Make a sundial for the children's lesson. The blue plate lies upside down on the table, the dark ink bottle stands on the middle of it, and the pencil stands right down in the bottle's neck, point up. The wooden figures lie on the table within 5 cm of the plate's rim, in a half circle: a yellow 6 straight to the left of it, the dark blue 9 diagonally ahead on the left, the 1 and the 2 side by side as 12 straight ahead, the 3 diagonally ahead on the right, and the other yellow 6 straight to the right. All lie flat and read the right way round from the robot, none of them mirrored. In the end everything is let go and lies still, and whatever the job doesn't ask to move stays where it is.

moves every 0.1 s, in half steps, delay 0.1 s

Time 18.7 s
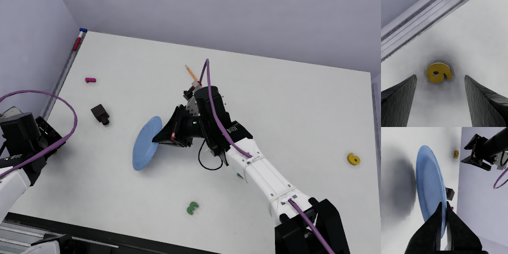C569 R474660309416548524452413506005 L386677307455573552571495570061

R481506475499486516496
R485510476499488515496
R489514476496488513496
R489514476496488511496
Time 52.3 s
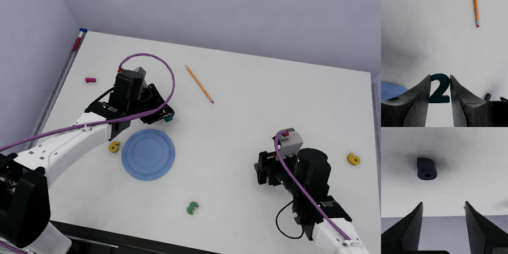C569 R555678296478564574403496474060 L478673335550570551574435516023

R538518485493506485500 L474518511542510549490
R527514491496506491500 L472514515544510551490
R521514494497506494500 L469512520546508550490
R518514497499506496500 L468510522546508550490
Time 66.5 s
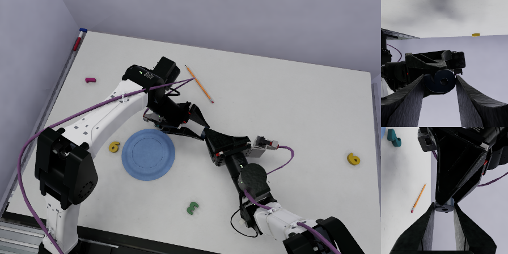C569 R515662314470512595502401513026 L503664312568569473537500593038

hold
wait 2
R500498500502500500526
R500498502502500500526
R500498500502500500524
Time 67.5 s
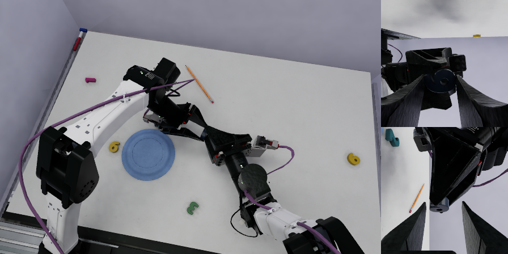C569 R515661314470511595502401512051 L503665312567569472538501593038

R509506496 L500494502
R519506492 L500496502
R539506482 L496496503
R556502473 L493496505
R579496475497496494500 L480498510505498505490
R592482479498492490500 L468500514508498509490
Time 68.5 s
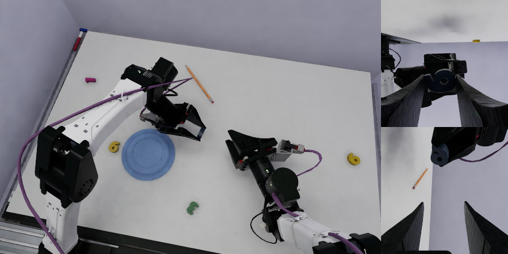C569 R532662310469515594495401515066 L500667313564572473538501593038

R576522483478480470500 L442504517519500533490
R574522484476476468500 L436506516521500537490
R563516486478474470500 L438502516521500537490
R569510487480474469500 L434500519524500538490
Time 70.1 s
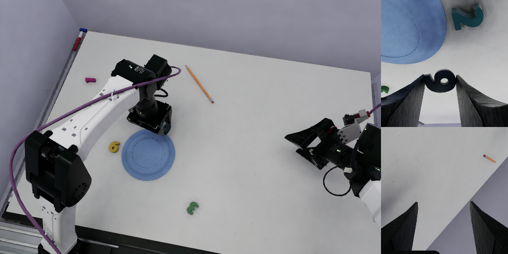C569 R579670310469565570432433531075 L473674320505600499539499592038

R582524462470482471500 L432494517527498544490
R575522465473484475500 L438492518526498540490
R581520464470484473500 L435492521528498541490
R584522462470484471500 L432490525531498543490
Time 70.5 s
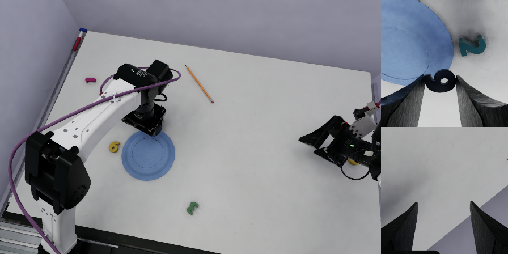C569 R591673310474574562420447530075 L467677321487599505540500592038

R577518465471484475500 L438486526532498541490
R583518464470484473500 L436486526533498543490
R584518462470484471500 L434484529535498544490
R578514461471486475500 L436482528532498541490
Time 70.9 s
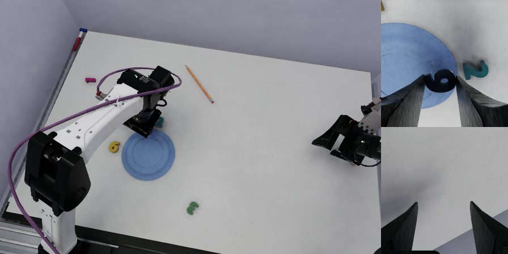C569 R603676309482583553411463527075 L460679322470595513541501591038

R582514460470486473500 L435482531534498542490
R586514459470486473500 L433482531534498542490
R580512462473486475500 L437482530534498540490
R584514460470486473500 L444480529531498537490
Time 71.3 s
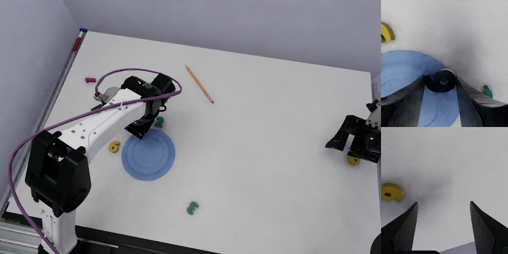C569 R615679309492589545405480523075 L454682323455587520541501591038

R586512459470486473500 L451478530531498535490
R576508461473488477500 L458478526528500529490
R562506462476492482500 L465490519523500524490
R545504461477494486500 L472498515520500519490
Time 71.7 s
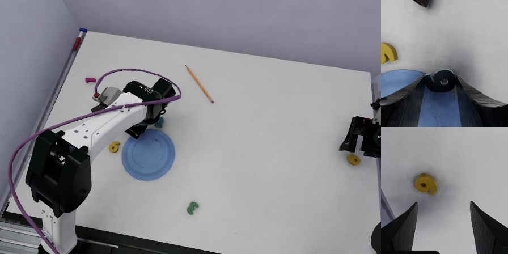C569 R627682308503593537401496516075 L449682325445579526541499591038

R528504466482498493500 L480504514517500515490
R517506470485500499500 L485508515516500511490
R507510472488502502500 L486504513514500512490
R505512475491504504500 L486502511512500510490
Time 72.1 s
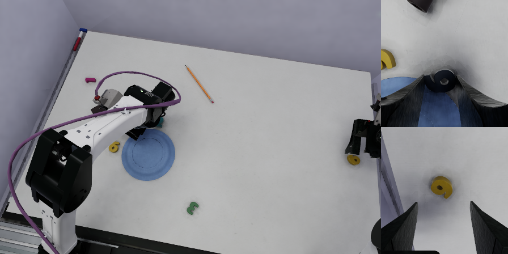C569 R631683307507594533401503513075 L448685325443577528541497591038

R503514475491504504500 L486496511510500510490
R501516475493504505500 L485496509510500512490
R502524477493504505500 L485494507509500513490
R501530475491506506500 L485494505509500513490
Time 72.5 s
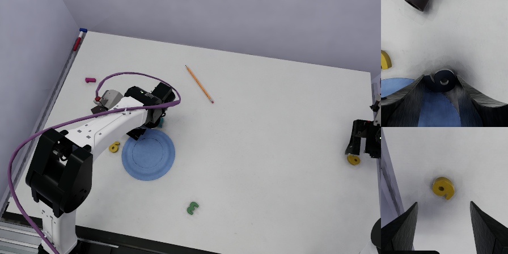C569 R631684307508594532401504512075 L448686326444577529541496591038

R499532474491506506500 L485494505509500513490
R499532474491506506500 L485494505509500513490
R499532474491506506500 L485494505508500511490
R499528476493506505500 L489494504506500509490
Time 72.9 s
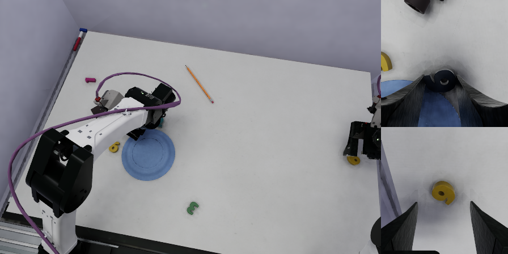C569 R631687306508594532401504512075 L448685326442576530541495591038

R500526478493506505500 L493494505505500505490
R499522476493506507500 L497494505
R499518476493506507500
R499514476491506508500
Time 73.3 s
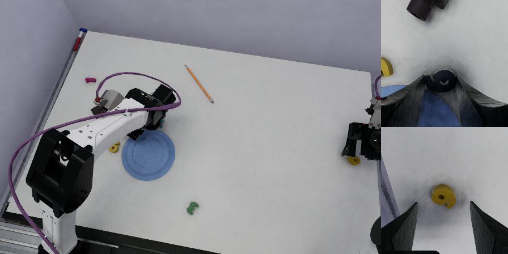C569 R631689307508594532401505512075 L446685326439573532542495591038

R497514474491506508500
R497514474491506508500
R497510474491506508500
R497508474493506507500
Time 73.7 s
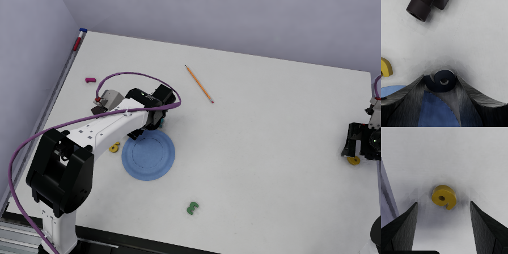C569 R632690307508594532401505512075 L446685326439573532542494591038

R494508477493504505500
R491508483493502505500
R490504492495500505500
R494500499
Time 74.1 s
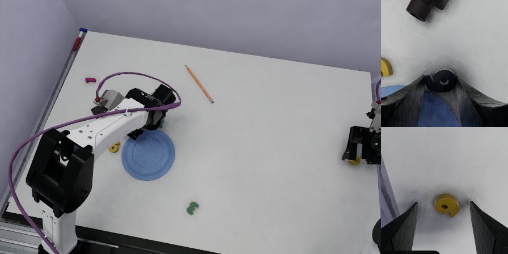C569 R632691303507595529401503514075 L446685326439573532542494591038

R497496505
R500494508
R502490510
R502490512
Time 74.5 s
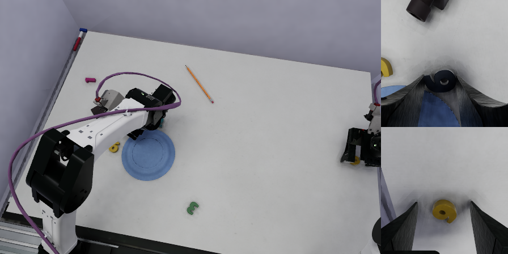C569 R631692302505596527401502514075 L446685326439573532542494591038

R502490512
R502492512
R501494508
R501498504
hold
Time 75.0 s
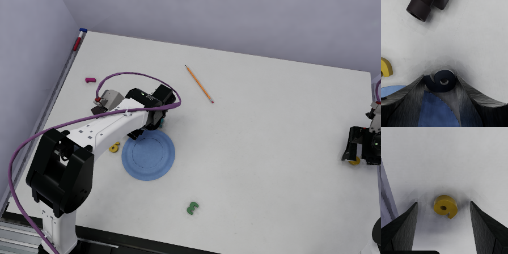C569 R632691303506596528401502514075 L446685326439573532542494591038

hold
R500506502
R500510500
R500510500
R500510500
R500510500
R500510500
R500510498
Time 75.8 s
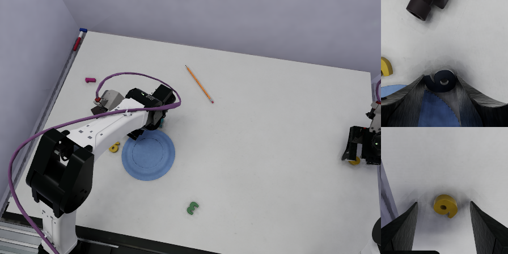C569 R632691304506596529401502514075 L447685326440573532541495591038

R499510496
R497510494498500500460 L500498500500500500514
R497510494498500500460 L500498500500500500512
R497506496498500500460 L500498500500500500511
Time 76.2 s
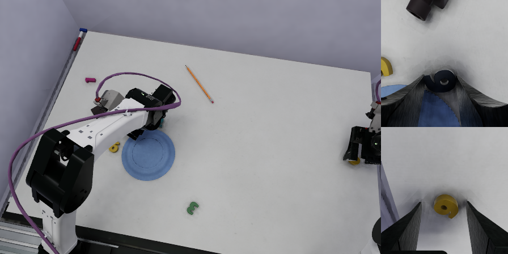C569 R632692304506595529401502514050 L447685326440573532541495591044

R500502498500502500464
R500500498500502500467
R500500500500500500468
R500500498500500500468
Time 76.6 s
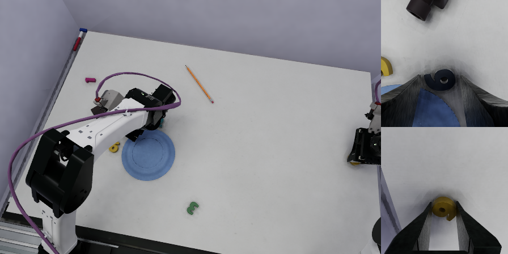C569 R632692303506596529401502514034 L447685326440573532541494591049

hold
R500488498 L500494500
R500478498 L500488500
R494452499 L500468500
R487428498500502500490 L500448500
R459422500500508500490 L499432504
R438418504504514497490 L495426507500504500500
R436422508505514495490 L493442503
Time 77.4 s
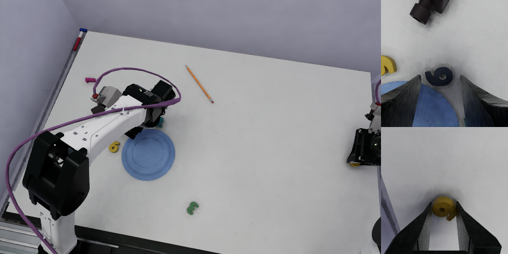C569 R629691302504596526401500517034 L447679327440573533541493591049

R422430505505516493490 L481458510492512501500
R423442502505520493490 L473468517490516502500
R418458495505526493490 L469472528490522502500
R439462501507522493490 L473476532494518499500
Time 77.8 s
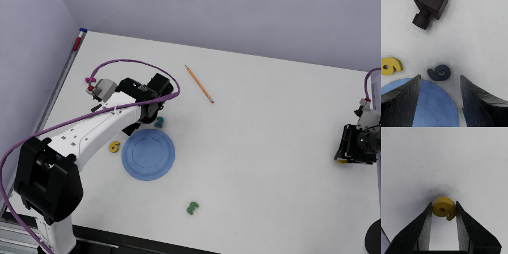C569 R618686303505597525402499521034 L447673327442574535546494589049

R441460509509524492490 L471480540496524499509
R442456515512524490490 L472488544495530497509
R429458511510526490490 L465494551493534497507
R443458509510522490490 L470498544495528497500
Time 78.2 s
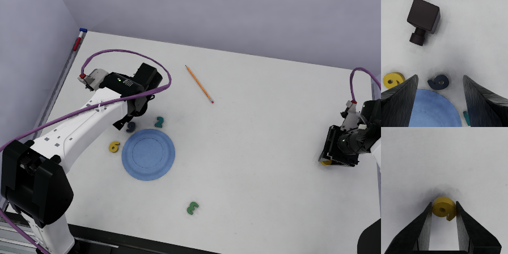C569 R605687301507597522405500531034 L441669332447575538556497583057

R437458514510522490490 L471500550495530497500
R439462512510526490490 L473504552495534497500
R428464508510528490490 L470506557495538497500
R444464507511524492490 L473504550497532496500
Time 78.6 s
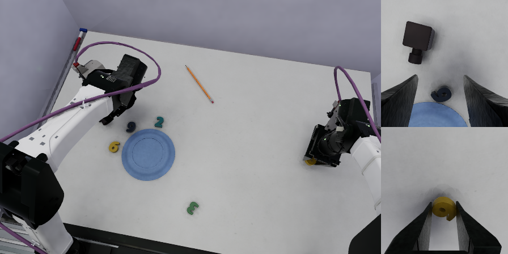C569 R593687302510597521408501539034 L436668337453578542566499575058

R439462510511524492490 L471500552497532496500
R439462512511526492490 L474500556499536496500
R430464509511528492490 L471500561499538494500
R442466507511522492490 L474500554501532496500
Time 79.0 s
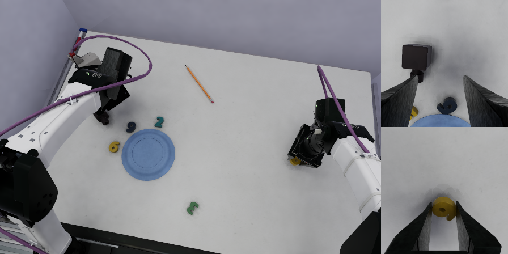C569 R581687302513597520412502548034 L431669342461580545576501565058

R438466504509524492490 L474502556499532496500
R438464504509526492490 L477506559499536496500
R429464503509528492490 L472508566499538494500
R443464501507524493490 L475510564501532494500
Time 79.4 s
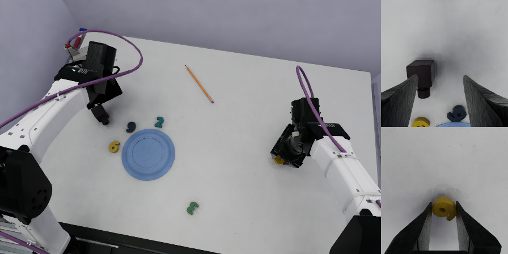C569 R570687302515597520417502555034 L427669347469583547584501554058

R439464499507524493490 L474518566501532494500
R439464499507526493490 L476534568497536496500
R431466503506530491490 L473544572495540495500
R444464507507524493490 L477540563497532496500
